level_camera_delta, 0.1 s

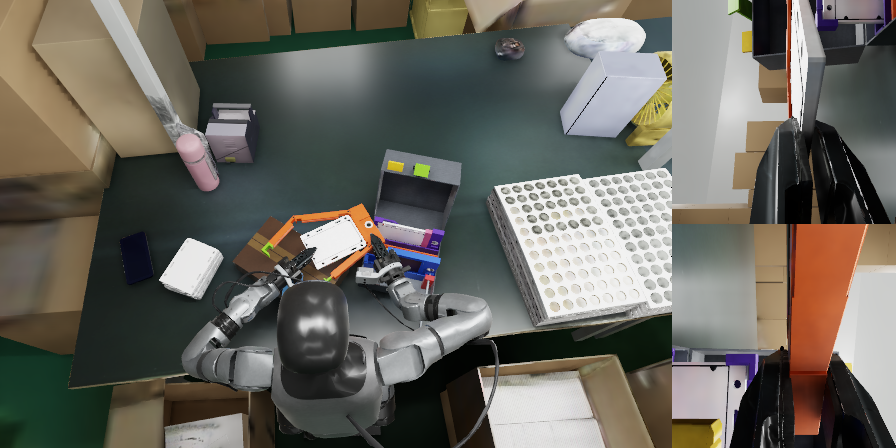R 75 952 468, -41 0 91, -1 -100 0, 14. L -80 951 433, 74 1 67, -1 100 0, 6. Camera 1120, -2 88 47, 100 2 0

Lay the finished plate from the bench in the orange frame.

R497501499500499501486 L507501502500501499494
